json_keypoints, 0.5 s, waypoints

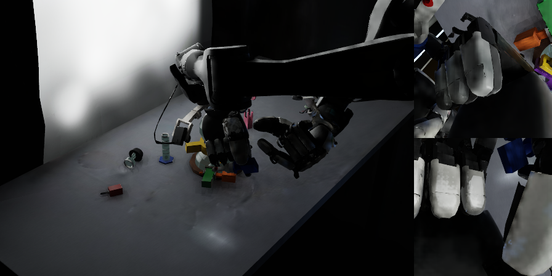R 278 153 188, 72 68 -11, 69 -69 20, 35, tips 43 104 69, 46 43 75, 27 74 5, 40 74 -9, 51 73 -27. L 289 193 128, -99 4 -13, 9 -50 -86, 34, tips 35 -103 70, 35 -42 72, 12 -75 5, 24 -76 -10, 38 -77 -26. Camera -248 942 737, 56 -66 -51, -76 -65 0
{"right": {"points": [191.5, 70.7, 201.5, 258.9, 172.0, 182.4, 296.9, 133.9, 193.2], "thumb": [43.4, 103.5, 68.8], "index": [45.6, 42.7, 74.6], "middle": [26.9, 74.4, 4.5], "ring": [40.3, 74.3, -8.8], "little": [51.3, 72.9, -27.1]}, "left": {"points": [407.6, 187.8, 143.8, 291.2, 179.6, 104.8, 286.3, 206.6, 151.5], "thumb": [35.3, -102.5, 69.6], "index": [35.1, -42.2, 71.7], "middle": [12.3, -74.6, 4.9], "ring": [24.2, -76.4, -9.7], "little": [38.0, -77.5, -25.8]}}

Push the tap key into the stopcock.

{"right": {"points": [146.2, 100.6, 228.2, 225.9, 181.6, 181.9, 257.3, 145.6, 201.6], "thumb": [43.3, 104.3, 69.0], "index": [45.6, 42.0, 74.8], "ring": [40.3, 74.3, -8.9]}, "left": {"points": [407.7, 187.8, 143.9, 289.7, 188.1, 119.6, 287.9, 198.1, 136.8], "thumb": [35.3, -102.8, 69.6], "little": [37.9, -77.4, -25.9]}}
